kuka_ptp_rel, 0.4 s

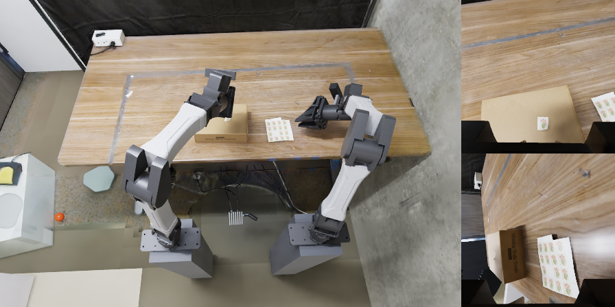R joints -19 116 80 -39 -57 10, 396 -231 87, 40 75 -53, -13 -52 -84, 30. L joints -29 97 83 -31 -10 -11, 403 56 173, 70 -18 -69, -24 -97 1, 36. Camera -181 31 952, 47 0 -88, -4 -100 -2

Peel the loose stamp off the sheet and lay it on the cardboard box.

R: PTP_REL {A1 0.00, A2 0.00, A3 -0.07, A4 0.00, A5 0.00, A6 0.00}
R: GRIP(30.2)
L: PTP_REL {A1 -0.06, A2 0.02, A3 0.28, A4 -0.26, A5 -0.06, A6 -0.04}
L: GRIP(36.1)
